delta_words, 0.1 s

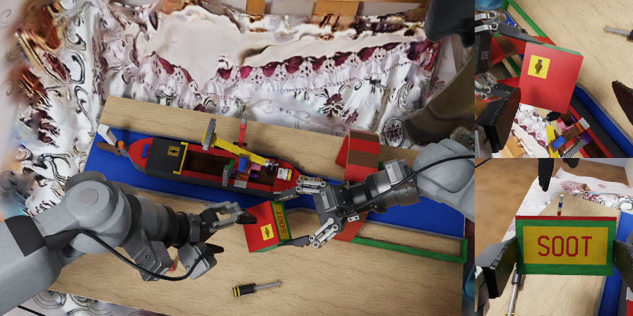R 69 956 293, -90 40 -16, -22 -9 97, 76. L 1 932 266, 64 75 16, -65 64 -41, 82. Camera 1290, 0 92 40, 100 0 0

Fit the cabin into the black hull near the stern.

R right 0 close 41 L right 10 up 8 away 8 tipaway 7 cw 6 tipleft 3 open 1
